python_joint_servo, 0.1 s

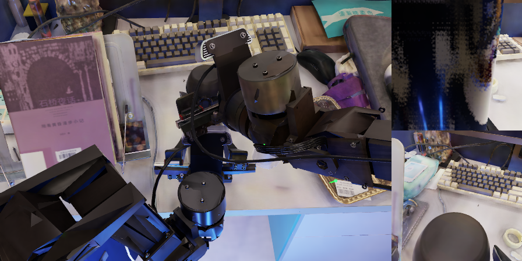R joints 41 82 54 7 20 7, 370 -46 210, 86 34 -37, 37 -93 -1, 78. L joints -54 131 57 78 -48 6, 380 -47 82, 99 -15 -1, -15 -99 -2, 65. Camera -31 30 612, 62 -9 -78, -15 -99 0
right.servo_j([0.721, 1.425, 0.934, 0.127, 0.355, 0.131])
right.gripper.move(0.078)
left.servo_j([-0.946, 2.278, 0.987, 1.357, -0.843, 0.102])
left.gripper.move(0.065)

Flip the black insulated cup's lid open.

right.servo_j([0.719, 1.443, 0.918, 0.196, 0.367, 0.111])
right.gripper.move(0.074)
left.servo_j([-0.944, 2.282, 0.986, 1.359, -0.848, 0.102])
left.gripper.move(0.025)
